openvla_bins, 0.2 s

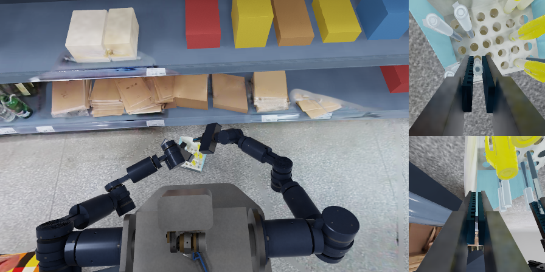R -52 25 1388, -67 9 73, -28 88 -37, 3. L -118 96 1368, 12 18 98, 86 48 -19, 8. Camera 1445, -2 -39 -92

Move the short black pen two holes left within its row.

128 128 128 128 128 128 0 129 130 133 128 129 128 9
